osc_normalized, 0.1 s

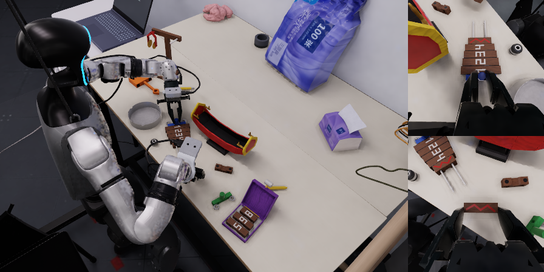R 242 -131 36, 43 38 -82, 65 -76 -1, 59. L 297 87 32, -21 -65 -73, -95 32 0, 14. Camera -8 -657 851, 32 58 -75, 88 -48 0

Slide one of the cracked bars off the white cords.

[-0.003, -0.043, -0.036, -0.002, 0.002, -0.159, -0.10, 0.000, 0.000, 0.000, 0.000, 0.000, 0.000, 1.00]
